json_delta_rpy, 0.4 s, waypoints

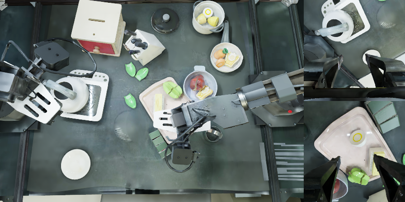R -82 -95 87, 1 1 -100, 8 100 1, 56. L -52 236 243, 0 2 -100, -63 -78 -1, 43. Camera -141 -11 708, 20 -1 -98, -2 -100 1

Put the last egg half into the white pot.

{"right": {"position": {"x": -7.9, "y": 6.2, "z": -10.0}, "rotation": {"roll": 0.4, "pitch": 0.3, "yaw": 0.6}, "grip": 0.96}, "left": {"position": {"x": -0.1, "y": 0.4, "z": 0.9}, "rotation": {"roll": 0.1, "pitch": 0.0, "yaw": 0.1}}}
